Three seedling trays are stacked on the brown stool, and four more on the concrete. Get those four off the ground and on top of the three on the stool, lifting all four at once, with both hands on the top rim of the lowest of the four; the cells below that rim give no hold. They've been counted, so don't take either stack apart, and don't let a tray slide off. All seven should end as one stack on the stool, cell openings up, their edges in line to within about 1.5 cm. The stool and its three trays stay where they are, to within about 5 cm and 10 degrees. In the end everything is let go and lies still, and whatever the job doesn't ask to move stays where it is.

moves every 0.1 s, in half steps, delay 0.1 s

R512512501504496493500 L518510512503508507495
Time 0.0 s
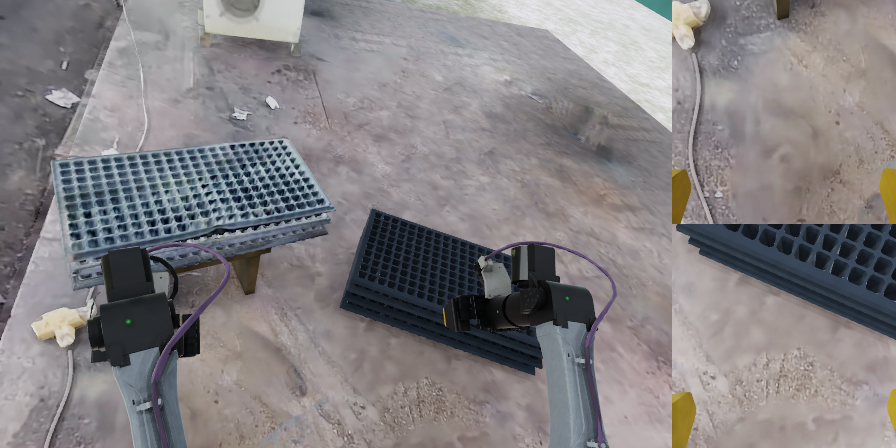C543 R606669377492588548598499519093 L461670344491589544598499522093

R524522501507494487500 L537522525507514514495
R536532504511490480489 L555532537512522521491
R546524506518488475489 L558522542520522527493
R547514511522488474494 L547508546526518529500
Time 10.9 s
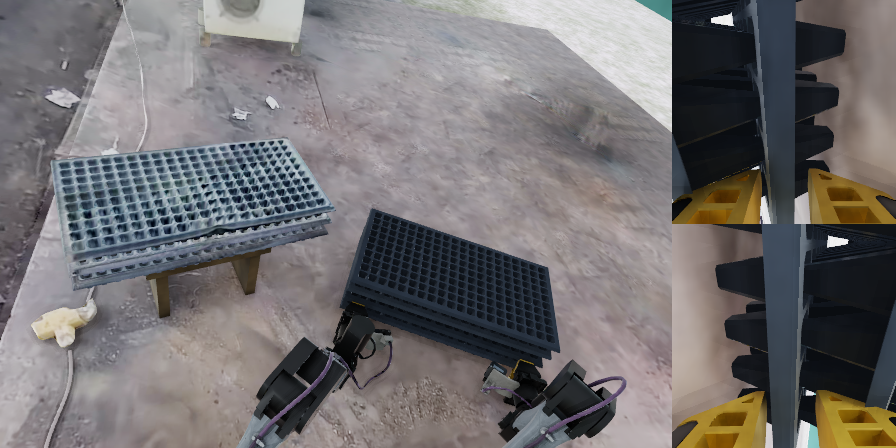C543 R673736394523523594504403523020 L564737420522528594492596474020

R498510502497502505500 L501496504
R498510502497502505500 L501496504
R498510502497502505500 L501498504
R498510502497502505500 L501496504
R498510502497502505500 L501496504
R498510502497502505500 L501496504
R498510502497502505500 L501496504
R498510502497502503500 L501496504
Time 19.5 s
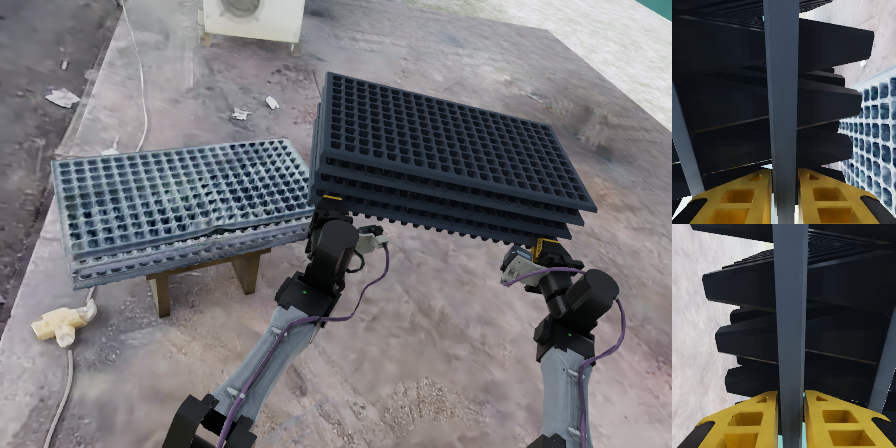C543 R633640409498497600503400497009 L522637406498498600497600502009

R439496505497498493492 L441514491497498497491
R424498509497494493492 L425518487497496497491
R441498505497498493492 L444516493
R444498504499498494492 L446514494498500498491
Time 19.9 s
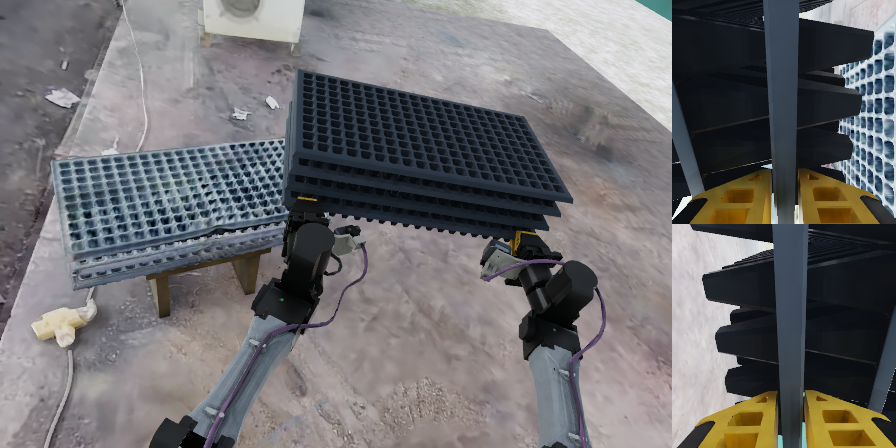C543 R620639411492497600503400498009 L510637402491498600497600502009

R439500505499498494492 L442516493498500498491
R423502507499496494492 L427518487498498498491
R441500505499498494492 L446514494
R445500508499498494492 L448512494498500498491
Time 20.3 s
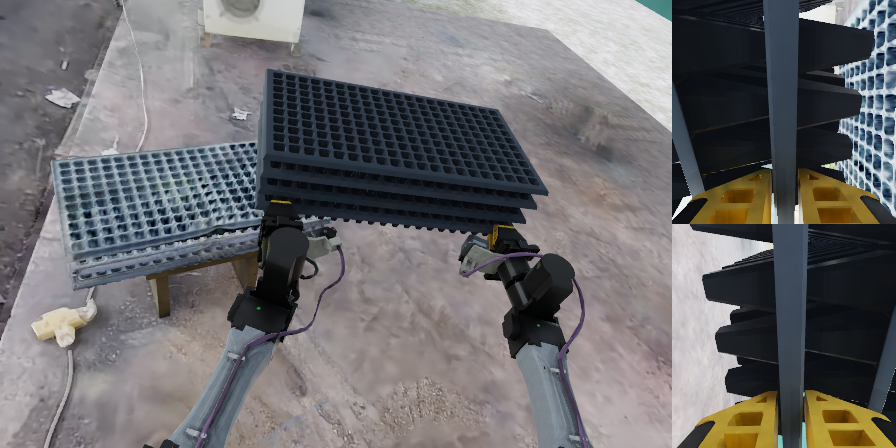C543 R609639412488498599502400498009 L499638398487498599498600502009

R440502511499498494492 L444514495498498498491
R423502515499494494492 L429514488498496498491
R439502515499496494492 L444514493
R438502519499496494492 L444514495497498497491
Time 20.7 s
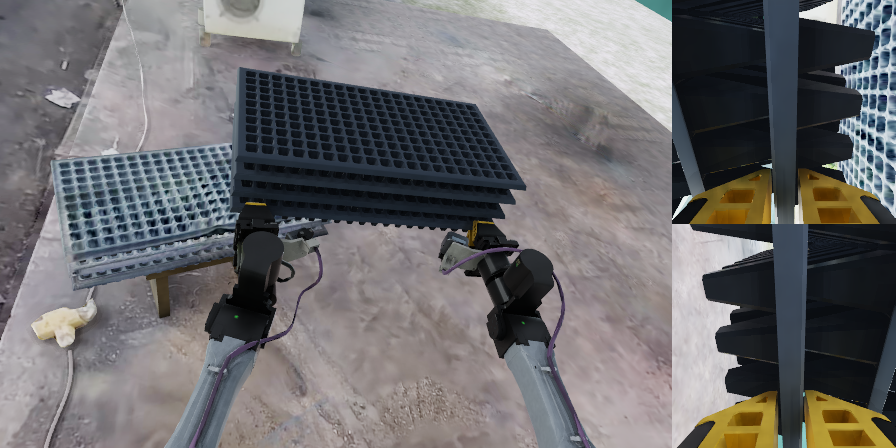C543 R598640413484498599503400499009 L489639394482498598498600502009

R431500523501494494492 L438514494498496498491
R416496526501492494492 L425512487498494498491
R434490522505494495492 L441506489
R436480520508494494492 L443498489503498497491
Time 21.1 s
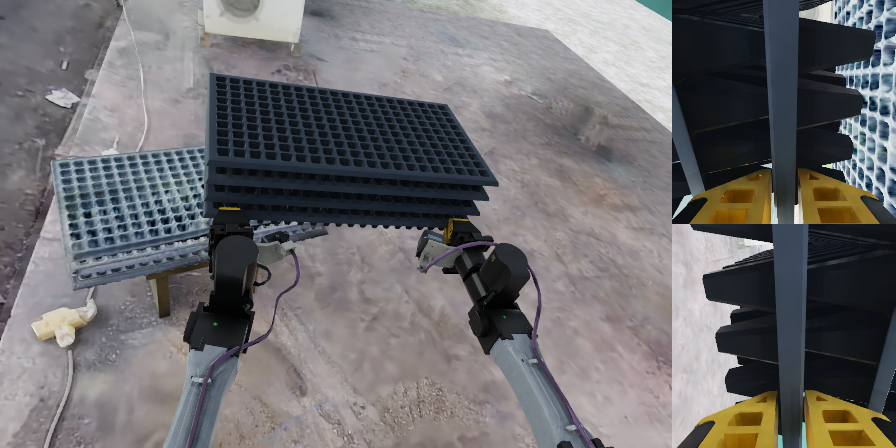C543 R586643415479502598502400502009 L478641391477501597498600499009

R432476519510494494492 L441496489505498497491
R417476522510492494492 L428498484505496497491
R434478520510494494492 L443496489505498497491
R434478520510494494492 L445496490505498497491
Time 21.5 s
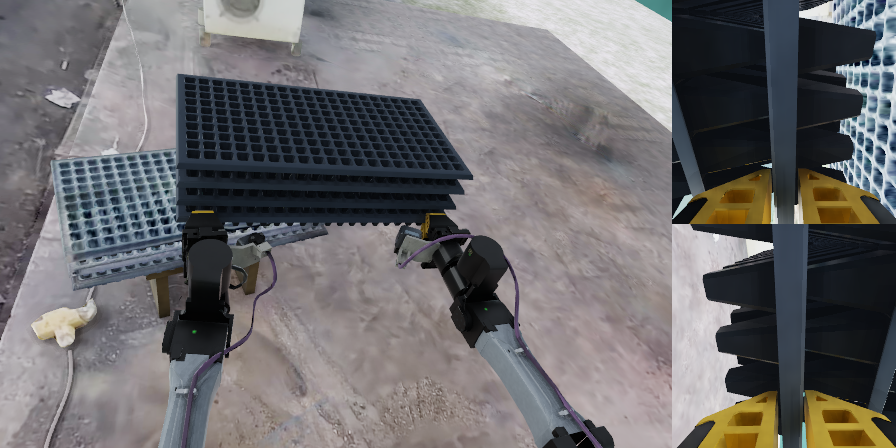C543 R574644417473502596502400503009 L467642387471501596498600498009

R430476521510494494492 L441496491505498497491
R415476524512492494492 L428496484505496497491
R432476519511494496492 L443494487505498497491
R434476518511494496492 L445494488507498497491
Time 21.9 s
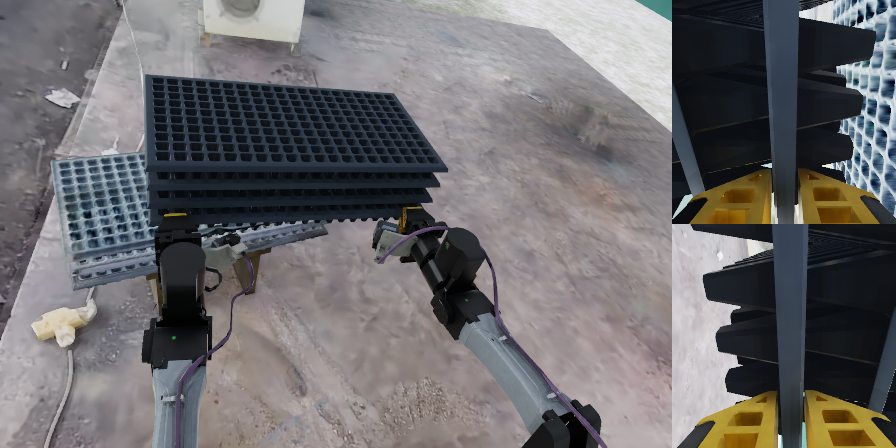C543 R563645419469503595502400503009 L457643384467501594498600498009

R428474518511494496492 L441494489507498497491
R413474521511492496492 L428492484507496497491
R432474517513494497492 L445490490507498497491
R434472518513494497492 L447490490506498499491
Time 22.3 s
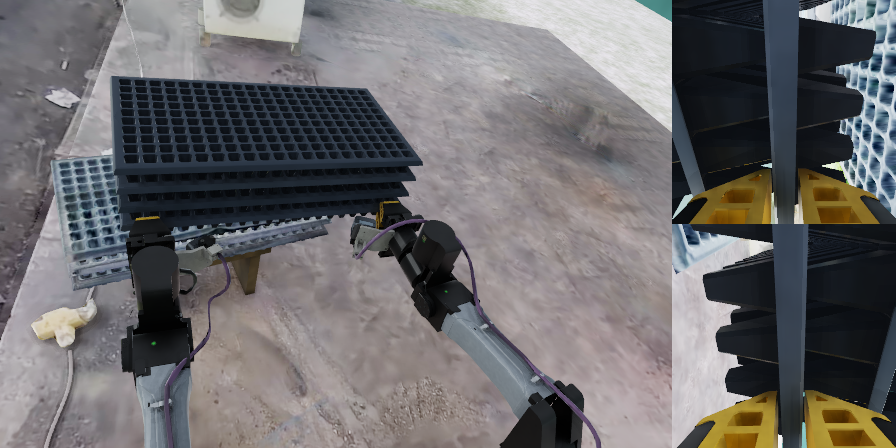C543 R551645421464503593501400504009 L447643380462502592499600497009

R430472517513494497492 L445490490506498499491
R422470519513492497492 L438490486509496498491
R435472516513494497492 L447490490507500497491
R449472515513498497492 L458490497507502497491
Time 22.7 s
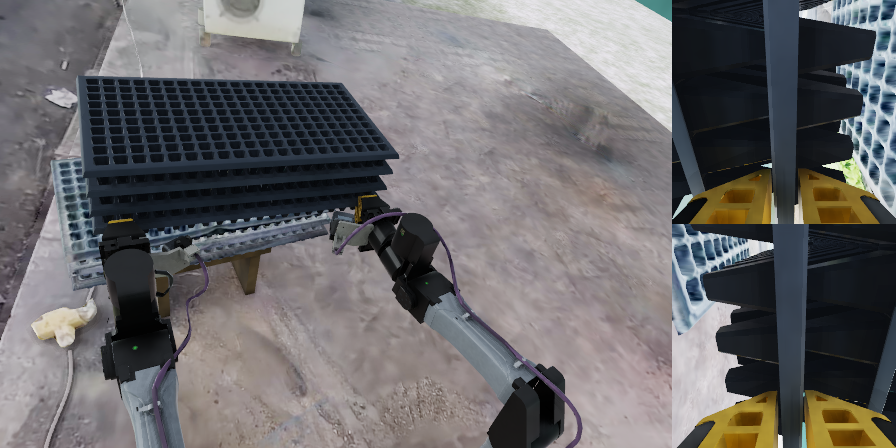C543 R540645423459503591501400504009 L439643377457502590498600497009

R458472513513498497492 L465490500507502497491
R462472514513500497492 L469492503507504497491
R466472513511500496492 L472492506507504497491
R471474512511500496492 L475492509507506497491
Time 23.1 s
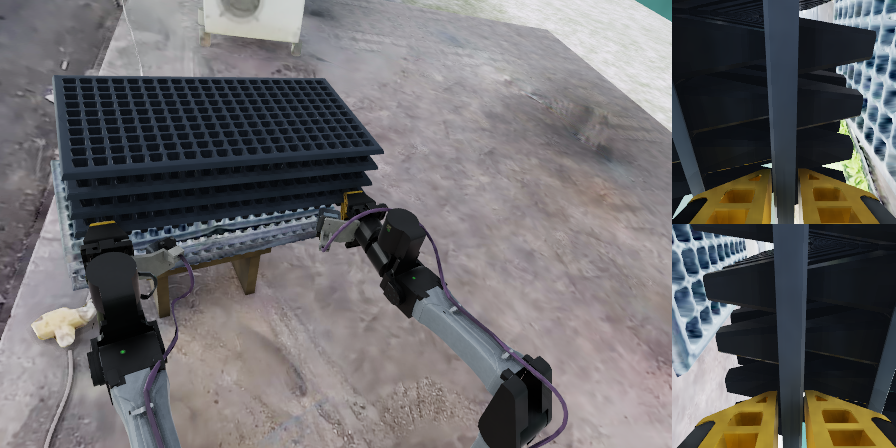C543 R533645423456502590501400503009 L434643374454501589498600498009

R477476511511502496492 L479494512507506497491
R479476512511502496492 L482494514507506497491
R479478512511502496492 L480494516507506497491
R479478512511502496492 L480496516507506497491
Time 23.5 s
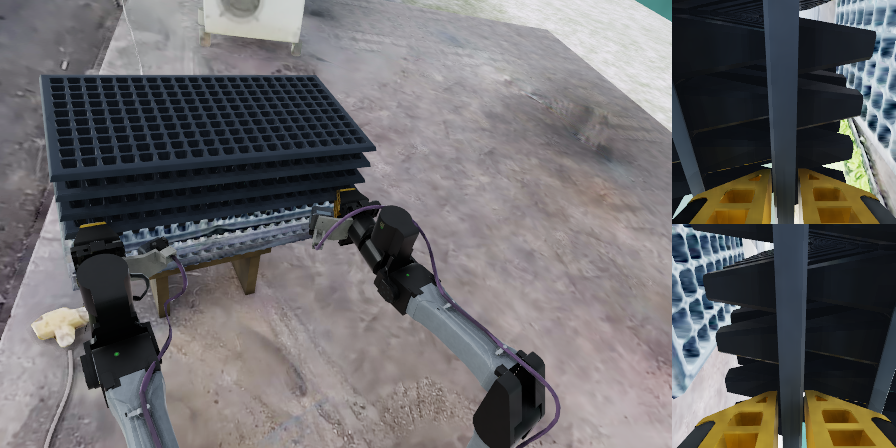C543 R530644424454502589501400503009 L431643373453501588498600498009

R483480511509502496492 L482496516505508497491
R490480510509504496492 L487496520505508497491
R493480511509504496492 L491498523505510497491
R496482509509504496492 L491498523505510497491
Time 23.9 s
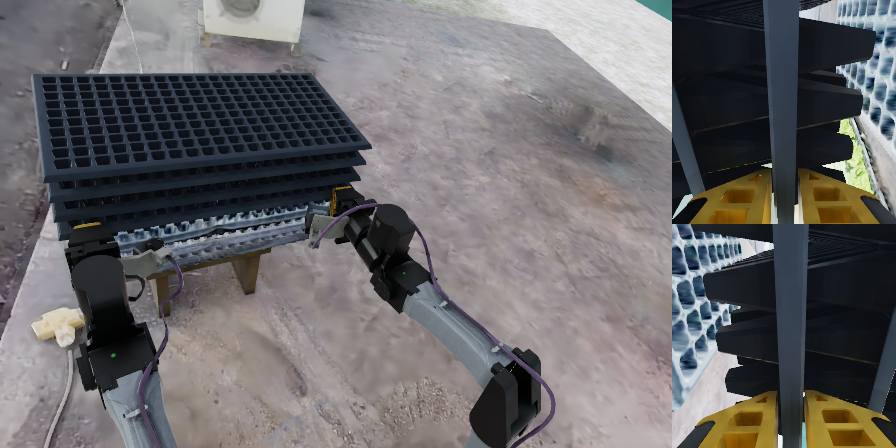C543 R528644424454502589501400503009 L430643372452500588498600499009

R496482509509504496492 L493498523505510497491
R496482509509504496492 L493498523505510497491
R496482509509504496492 L491498523505510497491
R496482509509504496492 L491498523505510497491
R498484510509504496492 L493498523504510499491
R502488509507506497492 L494500525502510498491
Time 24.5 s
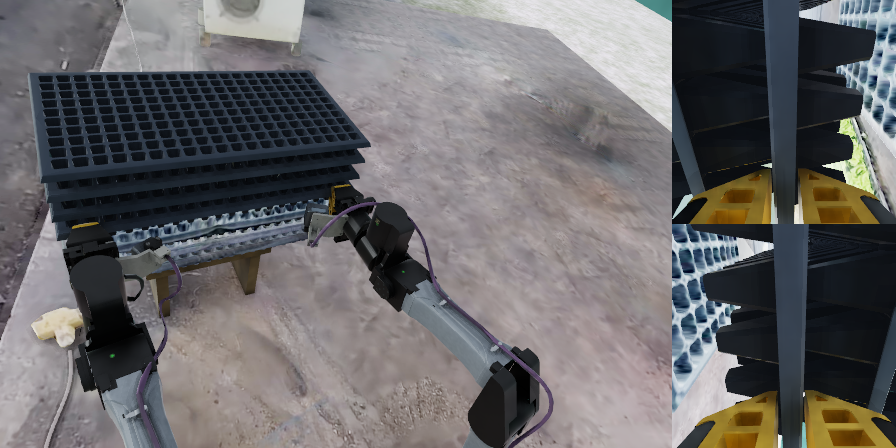C543 R527643424453501588501400501009 L430642372451499587498600500009

R505492507507506497492 L496502526502510498491
R505496507507506497492 L498504526502512498491
R505496507505506497492 L498504526500512498491
R505496507505506497492 L498504526500512498491
R505496507505506497492 L498504526500512498491
R505496507505506497492 L498504526500512498491
R505496507505506497492 L498504526500510498491
R507496506505506497492 L496504526500510498491
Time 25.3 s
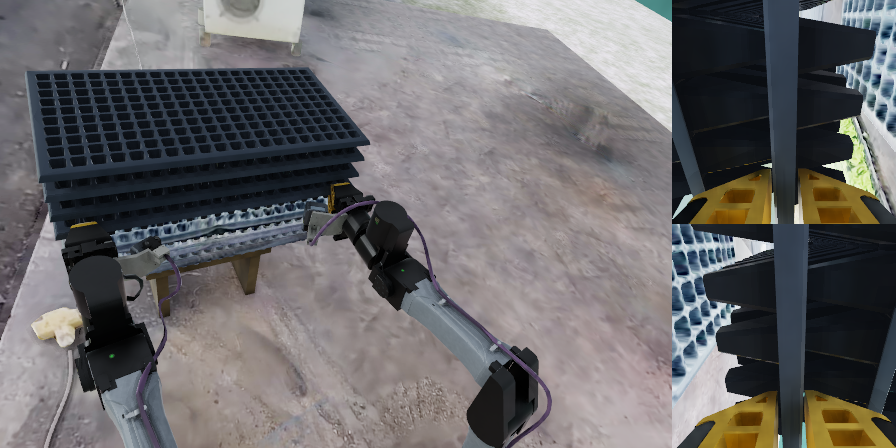C543 R527642425453500588501400501009 L429642372451499587498600500009

R507496506505506497492 L498504526500512498491
R507496504505506497492 L498504526500512498491
R507496504505506497492 L498504526500512498491
R507498506505506497492 L498504526500512498491
R507496504505506497492 L498504526500512498491
R507498506505506497492 L498504526500512498491
R507496504505506497492 L498504526502512498491
R507496506505506497492 L498504526502512498491
R507496504505504497492 L499502522500510498491
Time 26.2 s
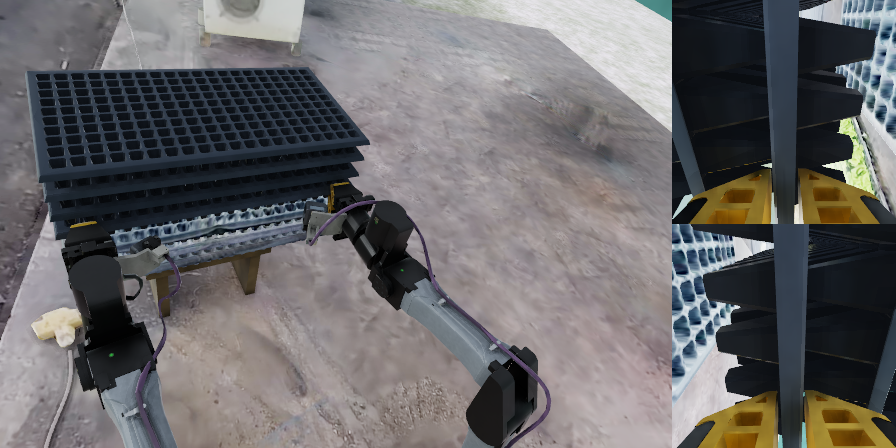C543 R527642425454500589501400501009 L429642373452499588499600500009

R505496503504504499492 L500498518502508498491
R505494503504504499492 L500498516502508498491
R505494503504504499492 L500498516502508498491
R503496507 L498498520500508498491
R499498512 L495500523500508500491
R490502524504502499492 L489504530500506498491
R484506533 L483506537
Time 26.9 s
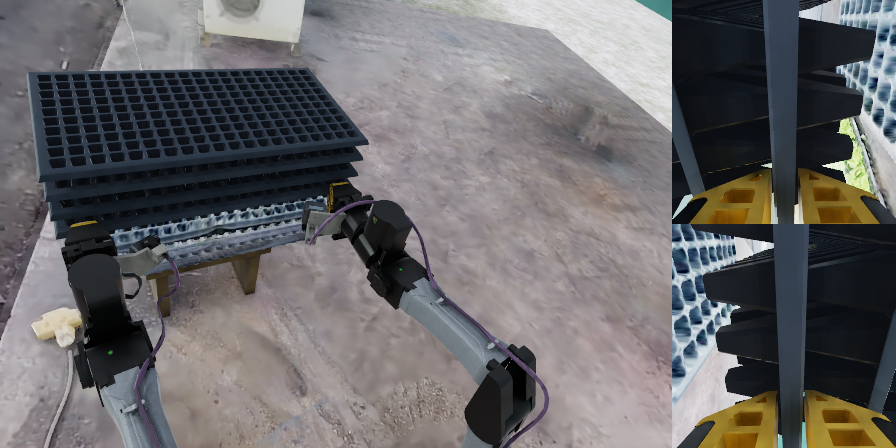C543 R526643426454501589500400501009 L428644374451500587499600500009

R481512537504500499492 L481512539
R481518537502498498492 L483514539500506500491
R485524531 L486518536
R486528527 L489522532502506500491
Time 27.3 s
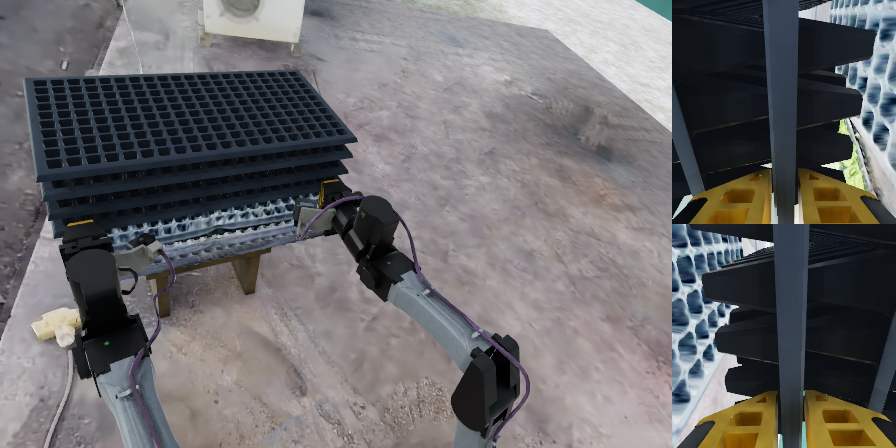C543 R522648432453502588499400502009 L424649378450502587501600498009

R487532520 L493526529504506501491
R491536514504496499492 L496532526504506501491
R493540511 L499538520502506500491
R499546506 L500540518502508498491
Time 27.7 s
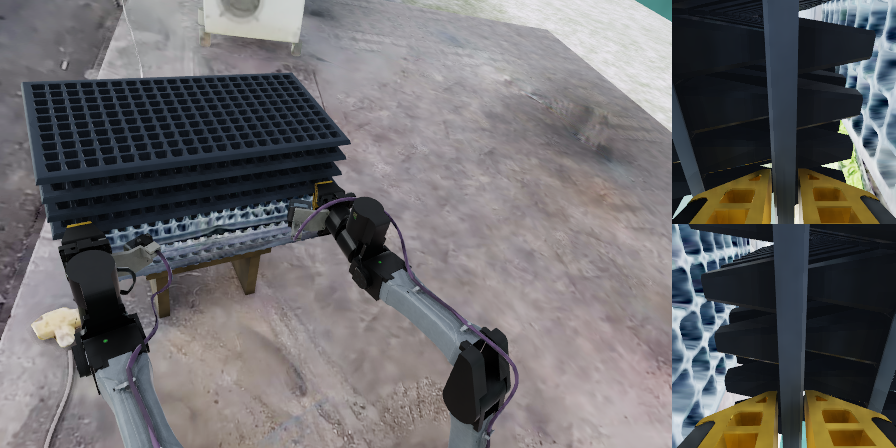C543 R520652434453501588500400501009 L423652379449501586500600499009

R499552504 L500540518500508500491
R501554504 L500542518500508500491
R502552502 L502540519500508500491
R502550502 L504538519500508498491
